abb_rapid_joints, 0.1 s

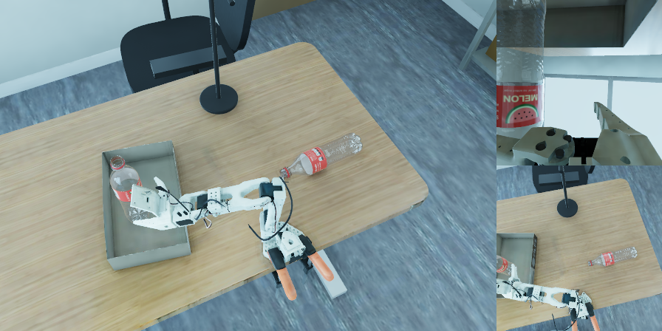R joints -67 -7 25 0 -86, 134 292 149, 39 87 -31, -92 39 -4, 99. Camera -386 282 1008, 51 -25 -82, -45 -89 0
MoveAbsJ [-67.0,-6.7,25.1,-0.3,-86.4], vmax, fine, tool0;
g_MoveTo 98.8;

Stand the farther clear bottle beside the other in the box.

MoveAbsJ [-69.1,-11.9,24.6,14.3,-83.4], vmax, fine, tool0;
g_MoveTo 98.7;
